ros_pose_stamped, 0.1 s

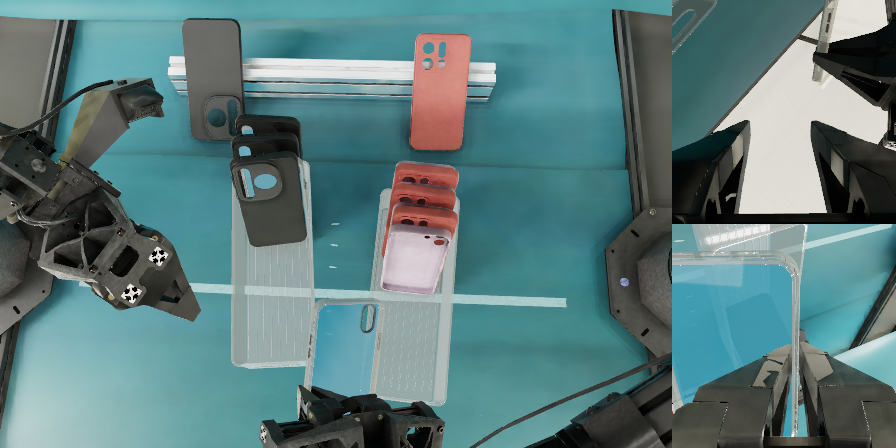R -163 3 221, 40 48 -78, -13 87 47, 2. L -81 116 296, -35 -59 -73, -36 -63 69, 33. Camera -158 -31 790, 28 3 -96, 4 -100 -2
right_pose: {position: {x: -0.1629, y: 0.0034, z: 0.2211}, orientation: {x: -0.011, y: 0.944, z: 0.252, w: 0.214}}
right_gripper: {position: 0.0020}
left_pose: {position: {x: -0.0812, y: 0.1160, z: 0.2965}, orientation: {x: 0.898, y: -0.240, z: -0.097, w: 0.357}}
left_gripper: {position: 0.0333}

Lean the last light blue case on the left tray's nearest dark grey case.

right_pose: {position: {x: -0.1653, y: 0.0341, z: 0.2361}, orientation: {x: -0.052, y: 0.933, z: 0.282, w: 0.219}}
right_gripper: {position: 0.0000}
left_pose: {position: {x: -0.0821, y: 0.1129, z: 0.2994}, orientation: {x: 0.896, y: -0.241, z: -0.097, w: 0.361}}
left_gripper: {position: 0.0343}
